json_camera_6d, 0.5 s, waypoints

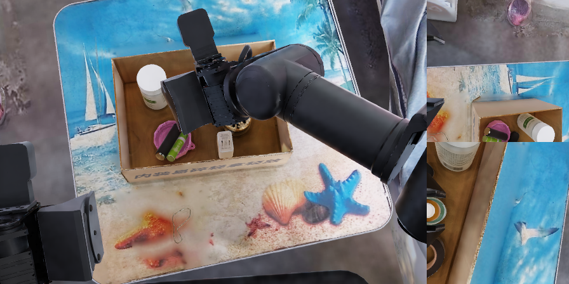R -18 -101 1005, -16 -13 98, 93 -36 10, 30. L -230 107 807, -5 -15 99, 99 -13 3, 64. Camera 985, 0 -27 -96
{"right": {"position": [-0.018, -0.101, 1.005], "rotation": [-0.340, -0.923, -0.177, 0.927, -0.361, 0.099], "gripper": 0.030}, "left": {"position": [-0.230, 0.107, 0.807], "rotation": [-0.120, -0.981, -0.154, 0.991, -0.127, 0.034], "gripper": 0.064}}

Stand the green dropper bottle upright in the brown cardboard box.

{"right": {"position": [-0.020, -0.101, 1.004], "rotation": [-0.343, -0.922, -0.180, 0.925, -0.365, 0.102], "gripper": 0.045}, "left": {"position": [-0.230, 0.107, 0.807], "rotation": [-0.120, -0.981, -0.153, 0.991, -0.127, 0.035], "gripper": 0.065}}
